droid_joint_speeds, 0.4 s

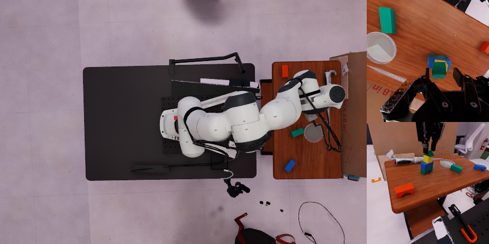R joints 6 21 8 -118 -5 139 -10, 567 139 113, -2 0 -100, -46 89 1, 54. Camera 9 69 2018, -3 -3 -100, 100 2 -3

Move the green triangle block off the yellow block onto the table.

[0.01, 0.00, 0.00, 0.00, -0.02, 0.00, 0.01, 0.53]
